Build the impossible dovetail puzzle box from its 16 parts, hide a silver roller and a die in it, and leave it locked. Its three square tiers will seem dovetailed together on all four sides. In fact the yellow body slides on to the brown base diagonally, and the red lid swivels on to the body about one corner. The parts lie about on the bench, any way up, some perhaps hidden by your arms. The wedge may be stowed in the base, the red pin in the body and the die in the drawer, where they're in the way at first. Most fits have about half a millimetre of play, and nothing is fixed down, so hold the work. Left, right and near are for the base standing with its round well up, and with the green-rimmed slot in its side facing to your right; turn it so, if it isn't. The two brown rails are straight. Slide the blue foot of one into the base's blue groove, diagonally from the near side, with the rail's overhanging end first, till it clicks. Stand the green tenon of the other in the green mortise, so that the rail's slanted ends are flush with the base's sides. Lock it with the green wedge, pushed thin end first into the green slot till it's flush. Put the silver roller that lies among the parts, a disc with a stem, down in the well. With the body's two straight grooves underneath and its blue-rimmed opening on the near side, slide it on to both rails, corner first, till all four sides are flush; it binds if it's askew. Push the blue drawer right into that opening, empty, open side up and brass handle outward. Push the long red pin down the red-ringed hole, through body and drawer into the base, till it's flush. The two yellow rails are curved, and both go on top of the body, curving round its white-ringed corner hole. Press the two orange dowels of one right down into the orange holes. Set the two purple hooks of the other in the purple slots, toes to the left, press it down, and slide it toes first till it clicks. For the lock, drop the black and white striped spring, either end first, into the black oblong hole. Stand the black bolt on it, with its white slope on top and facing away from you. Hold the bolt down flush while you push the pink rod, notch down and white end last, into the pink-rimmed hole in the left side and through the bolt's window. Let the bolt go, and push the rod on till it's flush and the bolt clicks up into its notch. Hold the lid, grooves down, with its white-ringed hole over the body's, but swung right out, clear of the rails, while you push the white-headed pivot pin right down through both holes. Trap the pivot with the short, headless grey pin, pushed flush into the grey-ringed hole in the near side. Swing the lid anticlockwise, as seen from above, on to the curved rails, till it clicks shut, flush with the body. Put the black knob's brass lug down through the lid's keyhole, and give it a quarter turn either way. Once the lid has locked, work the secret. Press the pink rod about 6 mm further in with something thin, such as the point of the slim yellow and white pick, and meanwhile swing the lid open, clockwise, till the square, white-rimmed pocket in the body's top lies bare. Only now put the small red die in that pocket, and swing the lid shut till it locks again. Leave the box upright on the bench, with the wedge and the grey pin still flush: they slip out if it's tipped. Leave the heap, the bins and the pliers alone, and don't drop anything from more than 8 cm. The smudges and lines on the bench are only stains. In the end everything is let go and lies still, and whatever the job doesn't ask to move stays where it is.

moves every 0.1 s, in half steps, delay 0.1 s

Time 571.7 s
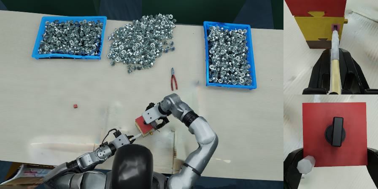C572 R510766306456587478455500590073e555710280 L493773289574549545551502414010e420741246

R502504506500524502490
R500502502500512500490
hold
hold
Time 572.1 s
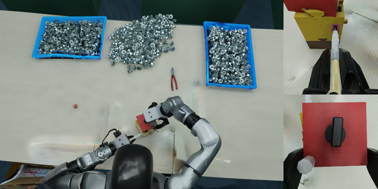C572 R511766307454587483467500594073e557709278 L493773289574549546551502414010e420741246

hold
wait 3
R502504504500518502490
R505504508500532502490
R507504509500544502490
